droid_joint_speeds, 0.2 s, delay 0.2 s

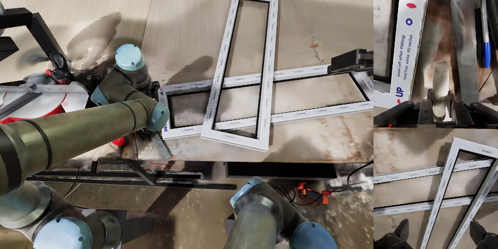R joints 45 -126 111 -96 -71 -41, 374 -371 405, 46 0 -89, 0 100 0, 87. L joints 58 -77 121 -144 -79 -52, 536 187 62, 24 8 -97, -36 93 -1, 22. Camera 69 -12 753, 43 3 -90, 2 -100 -2

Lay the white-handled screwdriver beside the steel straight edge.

[0.00, 0.00, 0.00, 0.00, 0.00, 0.00, 0.00, 0.00, 0.14, 0.05, -0.18, 0.00, -0.01, 1.00]
